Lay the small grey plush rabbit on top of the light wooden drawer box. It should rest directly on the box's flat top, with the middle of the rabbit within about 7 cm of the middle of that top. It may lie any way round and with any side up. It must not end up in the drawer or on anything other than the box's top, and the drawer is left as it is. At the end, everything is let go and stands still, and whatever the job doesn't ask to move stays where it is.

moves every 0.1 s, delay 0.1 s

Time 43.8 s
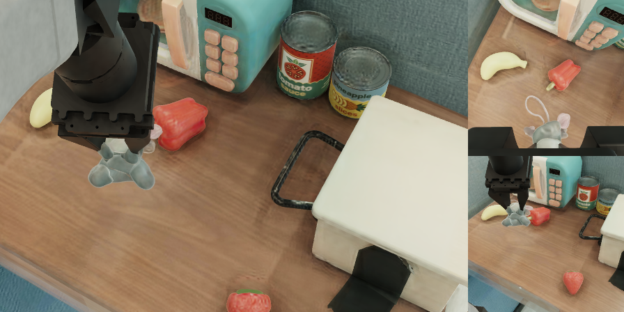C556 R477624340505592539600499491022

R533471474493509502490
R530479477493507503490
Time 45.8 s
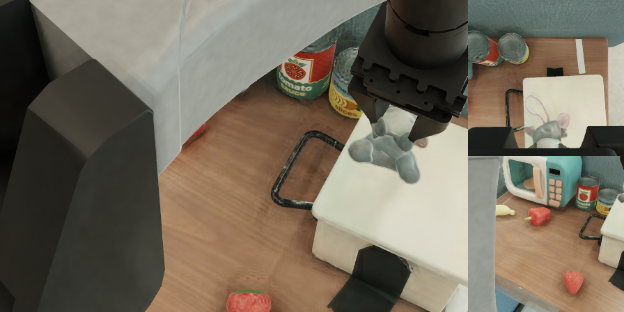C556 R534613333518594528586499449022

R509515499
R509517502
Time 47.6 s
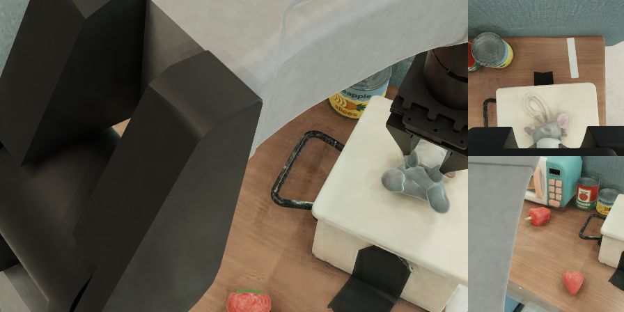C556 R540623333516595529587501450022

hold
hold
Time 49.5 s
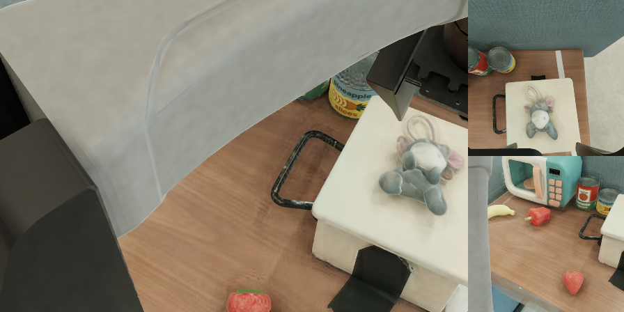C556 R540604327524590537586498449074

R488501496499499504500
R489500496499499503500
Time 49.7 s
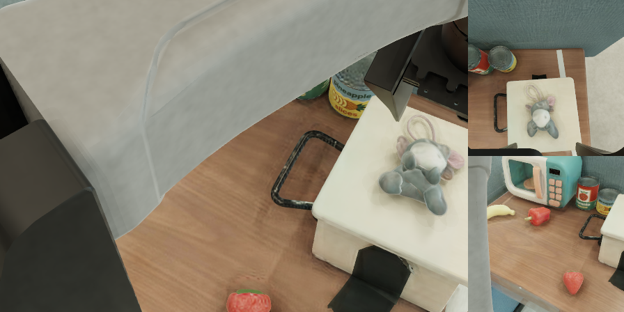C556 R539604327523590537586499449074

R491500496
R493499497
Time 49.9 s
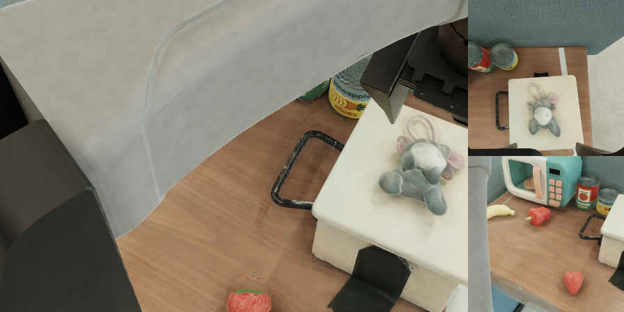C556 R538605327522590537586500450074

R495497499
R497495500
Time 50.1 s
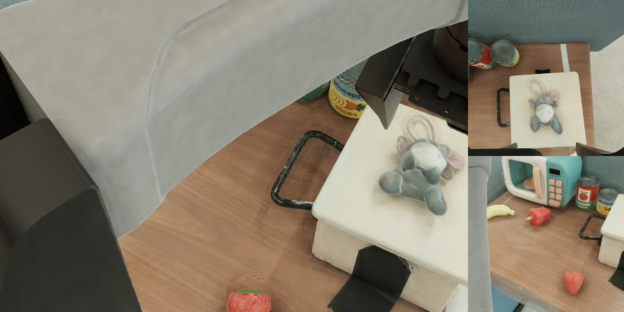C556 R537605326520591536586501450074

R499495500
R499495501
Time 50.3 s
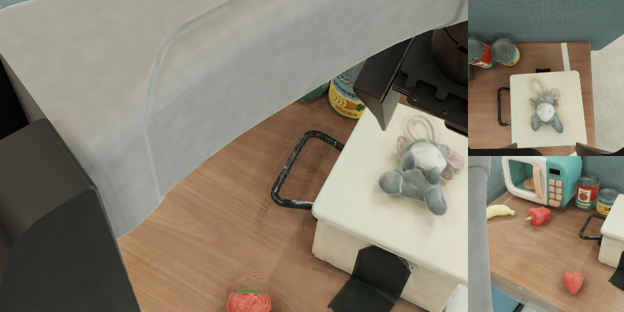C556 R537605326520591536586501450074

R500497501
hold
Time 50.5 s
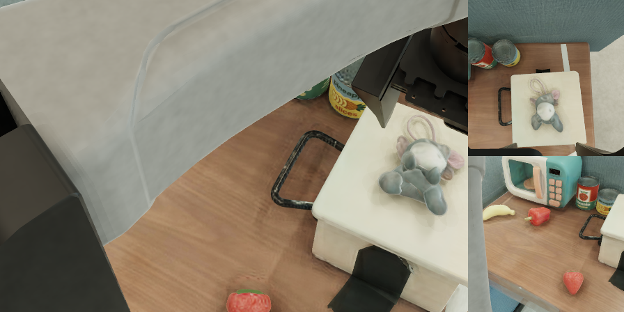C556 R536604326521591536587500450074

hold
hold
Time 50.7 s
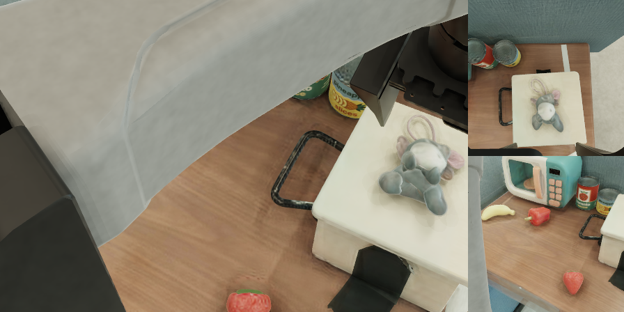C556 R536604326521591536587500450074

hold
hold
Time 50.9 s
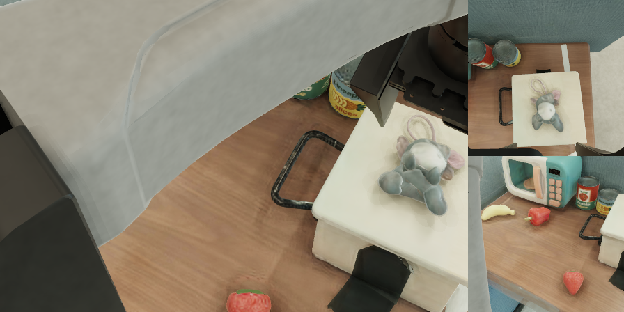C556 R536604326521591536587500450074

hold
hold
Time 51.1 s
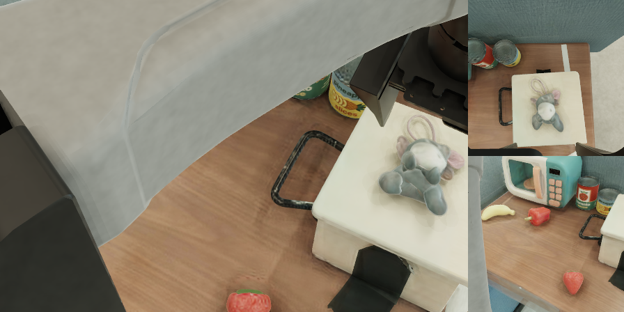C556 R536604326521591536587500450074

hold
hold
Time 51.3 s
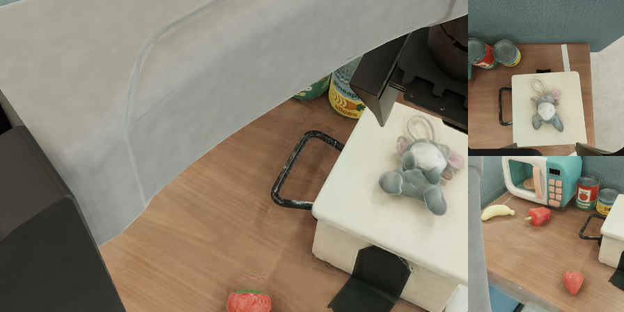C556 R536604326521591536587500450074

hold
hold
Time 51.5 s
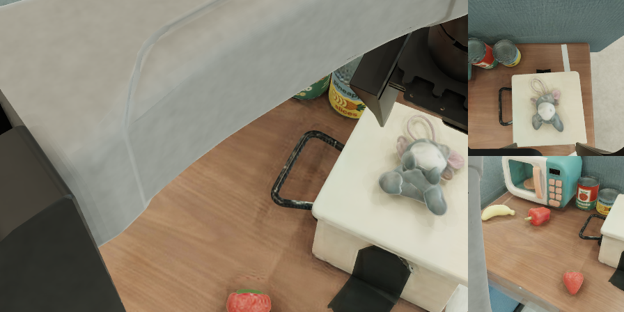C556 R536604326521591536587500450074

hold
hold
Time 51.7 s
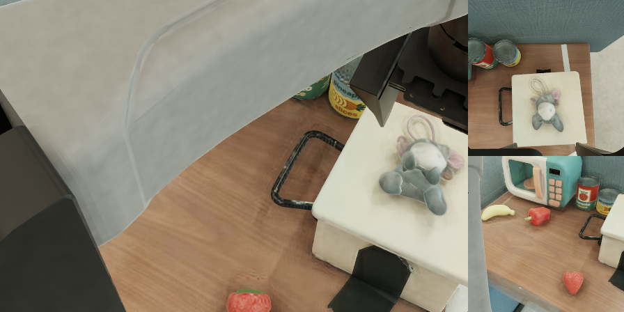C556 R536604326521591536587500450074

done
